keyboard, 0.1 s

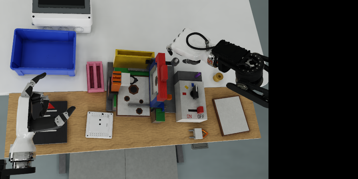R 252 640 317, -15 95 -28, -89 -1 46, 38, tips -113 111 152, -125 172 165, -106 114 121, -122 112 104, -143 110 95. L -91 553 159, 73 -31 61, -65 -5 76, 96, tips 45 84 183, 45 208 189, 52 125 145, 71 129 131, 93 133 126. Camera 774, 16 94 30, 99 -17 0

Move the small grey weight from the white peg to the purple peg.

R> a1 f4 s1 z6
